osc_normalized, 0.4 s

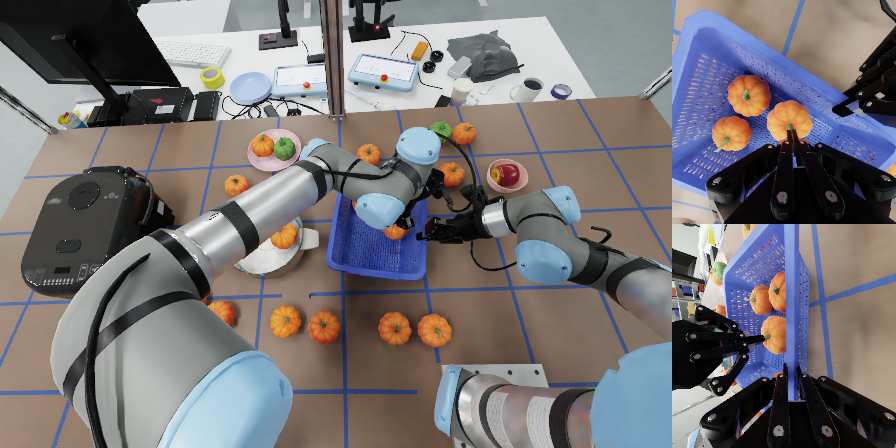R 441 -229 104, 11 66 -74, -13 -73 -67, 14. L 493 -156 110, -1 0 -100, -94 -35 1, 4. Camera 158 -17 806, 43 3 -90, -2 -100 -5

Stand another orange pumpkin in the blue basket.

[0.000, 0.000, 0.000, 0.000, 0.000, 0.000, 1.00, -0.004, 0.000, -0.049, 0.000, 0.000, 0.000, 0.99]
